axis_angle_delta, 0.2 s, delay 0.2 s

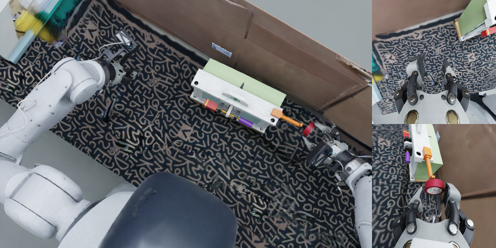R 524 -222 199, 33 86 -39, 87 -11 48, 48. L 399 347 217, 60 -16 -79, -26 -97 0, 40. Camera 185 14 1272, 14 9 -99, 53 -85 0

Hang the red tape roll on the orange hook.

right position: 0.0 0.2 -0.4; rotation: 0.72 -0.65 -0.24 0.3; gripper: 0.4
left position: 0.0 0.0 0.0; rotation: -0.74 0.21 0.64 0.1; gripper: 4.1
